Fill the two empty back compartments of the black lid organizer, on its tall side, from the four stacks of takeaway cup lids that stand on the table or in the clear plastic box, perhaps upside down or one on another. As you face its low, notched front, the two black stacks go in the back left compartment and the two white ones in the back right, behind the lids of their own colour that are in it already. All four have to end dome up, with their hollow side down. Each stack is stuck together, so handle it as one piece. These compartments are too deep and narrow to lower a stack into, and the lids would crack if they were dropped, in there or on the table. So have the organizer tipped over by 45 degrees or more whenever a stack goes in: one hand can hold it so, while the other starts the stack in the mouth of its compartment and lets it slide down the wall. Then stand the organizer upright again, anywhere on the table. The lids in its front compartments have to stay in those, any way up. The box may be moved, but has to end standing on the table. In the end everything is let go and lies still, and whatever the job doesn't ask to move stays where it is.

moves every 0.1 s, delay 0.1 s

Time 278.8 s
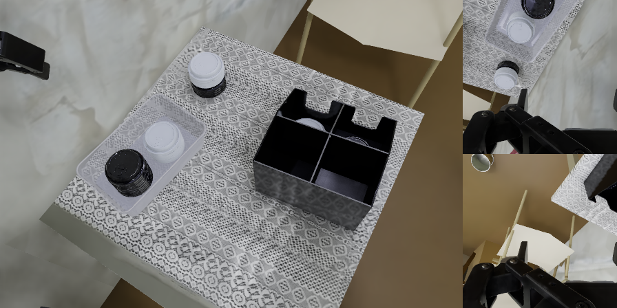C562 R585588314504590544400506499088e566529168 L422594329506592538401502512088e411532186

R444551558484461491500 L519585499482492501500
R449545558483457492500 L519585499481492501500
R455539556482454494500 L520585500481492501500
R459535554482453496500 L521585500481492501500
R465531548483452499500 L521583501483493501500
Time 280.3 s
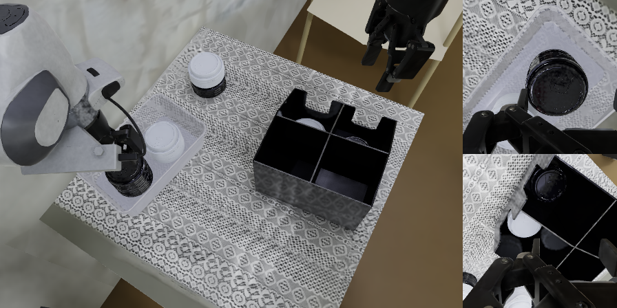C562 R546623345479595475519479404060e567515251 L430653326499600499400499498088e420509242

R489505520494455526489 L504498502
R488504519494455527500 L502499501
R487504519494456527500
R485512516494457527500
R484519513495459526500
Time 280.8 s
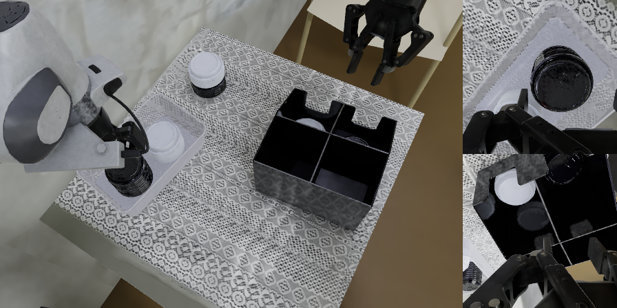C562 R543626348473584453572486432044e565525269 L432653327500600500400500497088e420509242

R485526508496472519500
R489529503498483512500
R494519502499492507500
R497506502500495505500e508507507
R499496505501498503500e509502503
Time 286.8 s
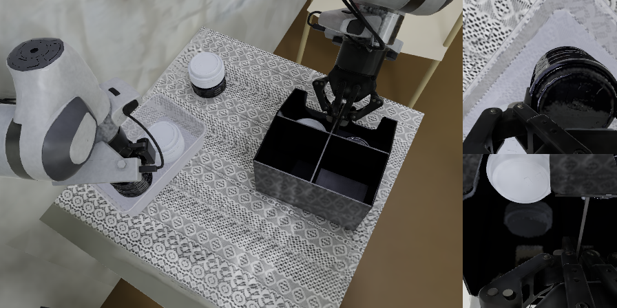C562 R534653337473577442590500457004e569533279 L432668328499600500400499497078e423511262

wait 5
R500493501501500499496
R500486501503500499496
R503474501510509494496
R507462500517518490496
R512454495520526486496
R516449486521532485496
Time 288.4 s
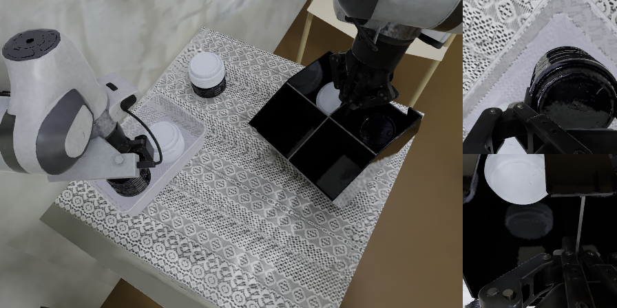C562 R538641341479597484553498416004e567515252 L433661328500600497400500494078e422510255

R523473476510539481496 L562424509491479484490
R523474478508539480496 L576429510488475481490
R523475480507539480496 L583437510485472480490
R522477482505539479496 L588446512480471479490
R522478484504539479496 L591454514477470478490
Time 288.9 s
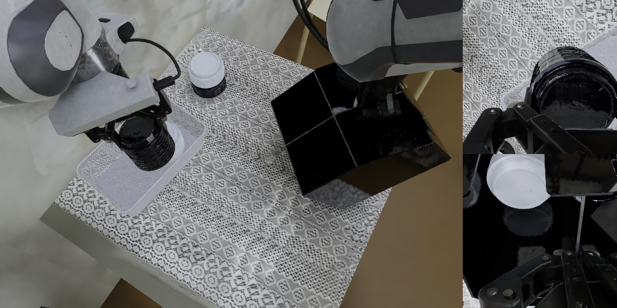C562 R544637337498600495513496401004e567511239 L453637330520597488407515466078e420509242

R524480483502540481496 L595462517473470478490
R526481483500541484496 L597470520470470479490
R525481485500537489496 L600482523466471480490
R524481489500532492496 L602492525464471482490
R519481493500521495496 L600506523464474484490
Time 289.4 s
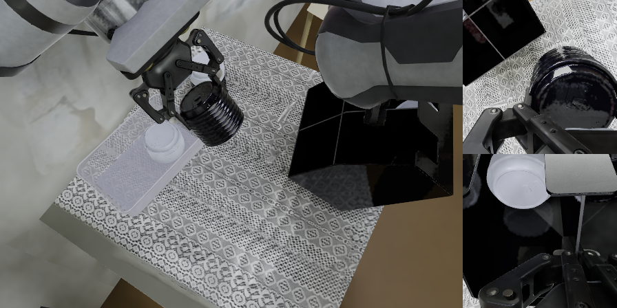C562 R548635332514599492466498406004e566511237 L484621332552581472432519429078e423509250

R515482494500512496496 L599517520466477486490
R511483495501506497496 L580526513476485491490
R509484495501504497496 L562530507486491494490
R508484495501503497496 L539523506493495497490
R509484495500502497496 L524514509497496498490
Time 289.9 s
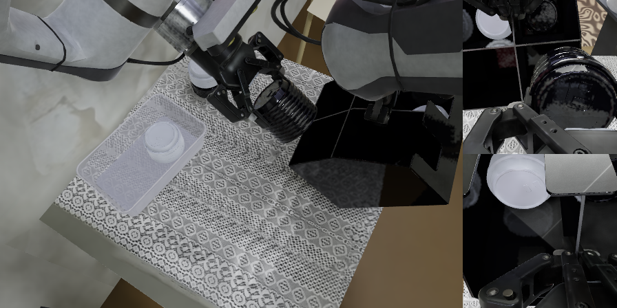C562 R551635332515598490454498411004e566511237 L511626333568562460450500414078e431514269

R508485495 L515507513500496499490
R507488496 L512504514501496499490
R504493497 L511505513501496499490
R501498498 L510506511501496499490
R500502498 L509507509501497499490
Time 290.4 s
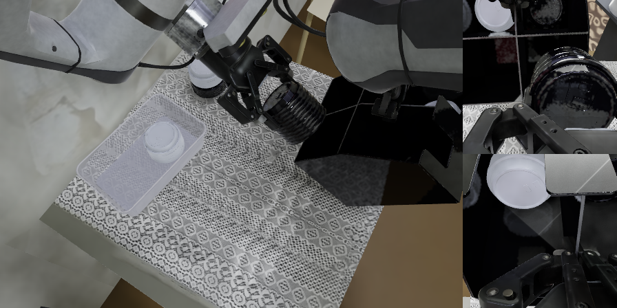C562 R553630331517598490452500412004e566510234 L514627334569561460451499413078e433515271

R500504499 L508507506
R500505499 L505505504
R500504500 L503503502
R500503501
R499502502
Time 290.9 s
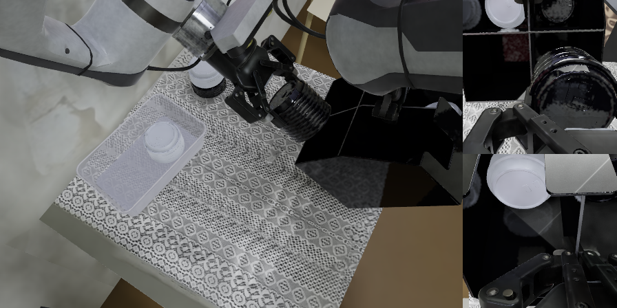C562 R553630330517598490453499412004e566510233 L517629336570561462453499412078e434516273

R499502502 L498498499
R499502502 L498498499
R499502502 L498498499
R499502502 L498498499
R499502502 L498498499
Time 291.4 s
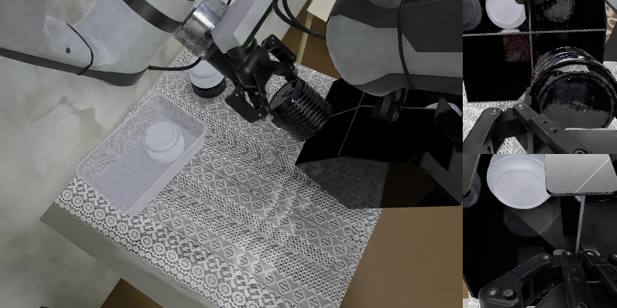C562 R553631330517598490453499412004e566510233 L517629336570561462453500412078e434516274

R499501502 L498498499
L498498499
L498498499
L498498499
L498499499
L498499499
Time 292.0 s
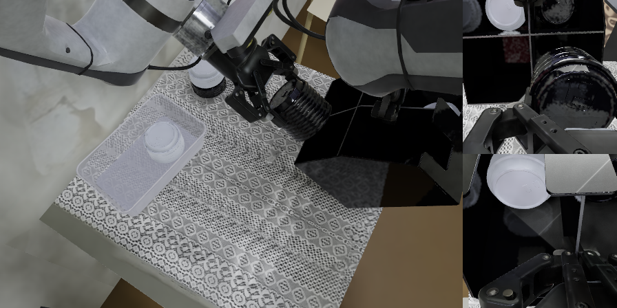C562 R553631331517598490453499412004e566510234 L517629336570561462453500412078e434516273

L498500498
L499500498
L499500497
L499500498
L499500498
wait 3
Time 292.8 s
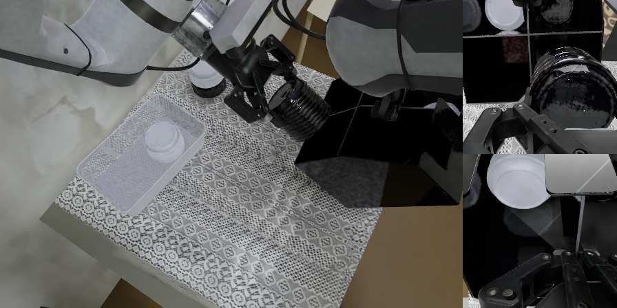C562 R553631331517598490453499412004e566510234 L516629336570561462453500412078e434516273

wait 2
L504502497499499500490
L507505493499498500490
L513509488498497500490
L518514484499496500490
L521517485500496501490
L521519487
L521520490
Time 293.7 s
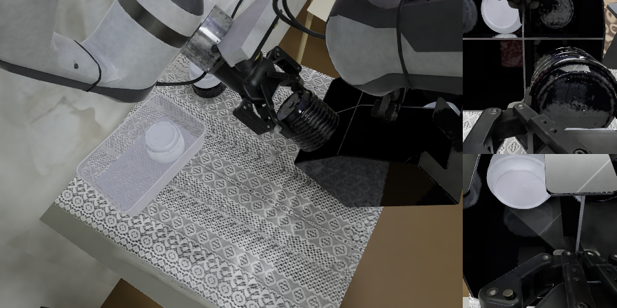C562 R553631331517598490453500412004e566510234 L520632332572559463456498410078e435516273

L520521493
L520522495
L520524496
L515522498
L511520501
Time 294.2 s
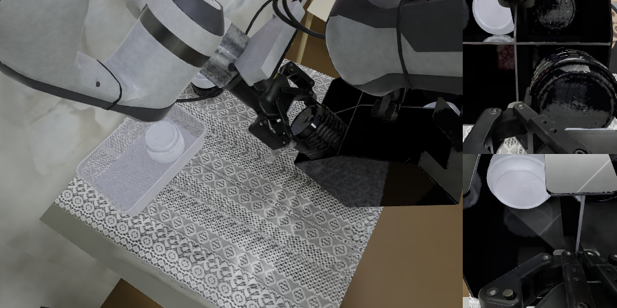C562 R553631331517598490453500412004e566510234 L526636328572559464457498410078e437517273

L508515503
L507511505
L507509505
L507508505
L507508505
L507508504
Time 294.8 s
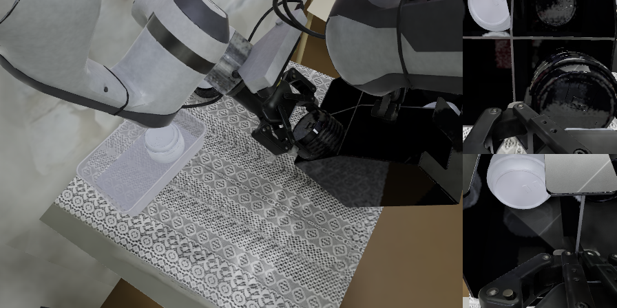C562 R553631331517598490453500412004e566510234 L526639327572560464457498410078e438518275

L507507504
L507505503
L505503503
L503501502
hold
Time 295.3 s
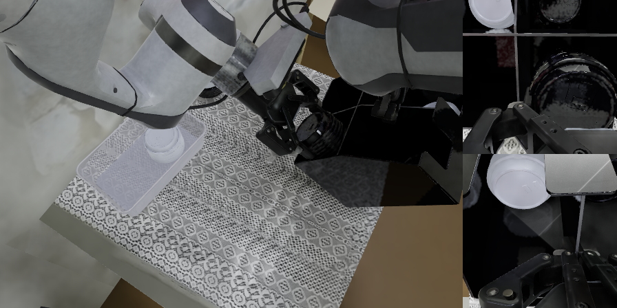C562 R553631331517598490453500412004e566510234 L528641328572560465457498410078e439519276

hold
L499498500
L498498499
L498498499
L498498499
L498498499
L498498499
L498498499
L498498499
L498498499500500500514
L498498499500500500511
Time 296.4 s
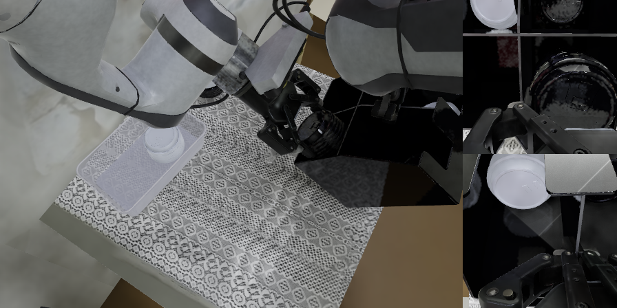C562 R553631331517598490453499412004e566510234 L528641328572560465457498410078e440519277

L498499499500500500511
L498499499500500500505
L498500499
L498500498
L498501498
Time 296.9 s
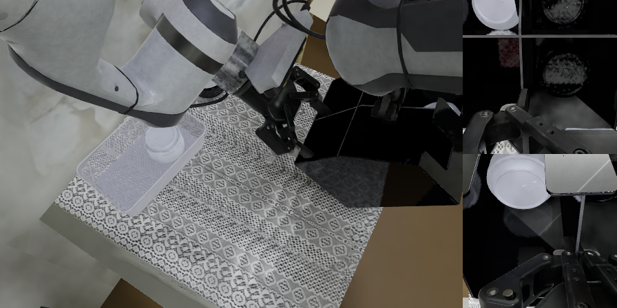C562 R553631331517598490453499412004e566510234 L528640329572560465457499410088e439519276

hold
hold
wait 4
L492492504
L484485508
L466478515503503501500
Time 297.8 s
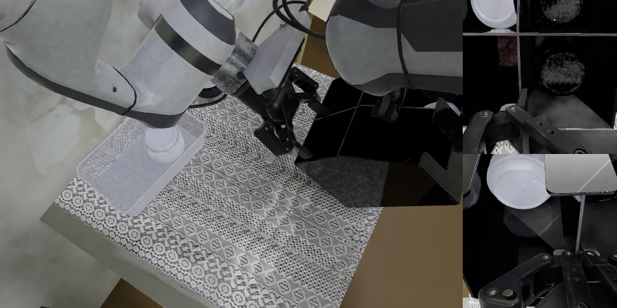C562 R553631331517598490453499412004e566510234 L527640329572560465457499409088e439518276

L449474518506507503500
L434486517516514507500
L425500514524519511500
L423512509528524514500
L424519508531527517500
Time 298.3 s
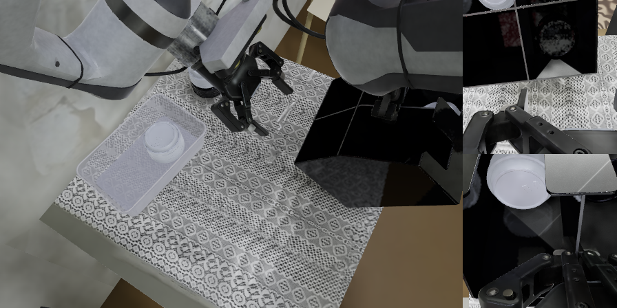C562 R553631331517598490453499412004e566510234 L508635337564570469447511416088e433515270

L425521510531529518500
L425521512530530519500
L425521513528531520500
L424521514526532521500
L423520514523534522500
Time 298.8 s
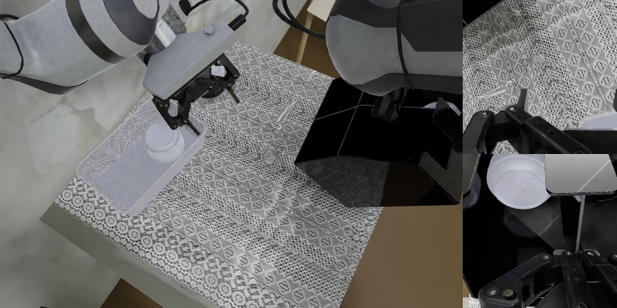C562 R553631331517598490453499412004e566510234 L480643341536591481418521447088e428512263

L423520515522535523500
L427524515519534522500
L432528515516532521500
L454531510510523514500
L475533506506514508500
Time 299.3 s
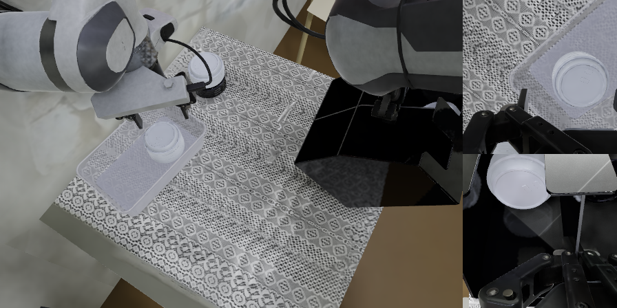C562 R553631331517598490453499412004e566510234 L453652346505600496401505487088e426511261

L491526505503507504500
L497519506501504503500
L499512507501503502500
L500507508501503502500
L500505508501503502500
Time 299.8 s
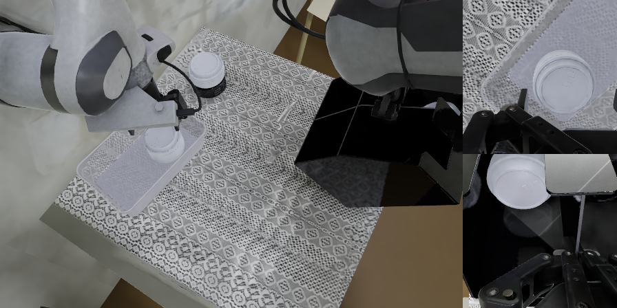C562 R553631331517598490453499412004e566510234 L448658345501600499400501494088e426512265

L500505507501503502500
L500505507
L501504506
L501502505
L501501503
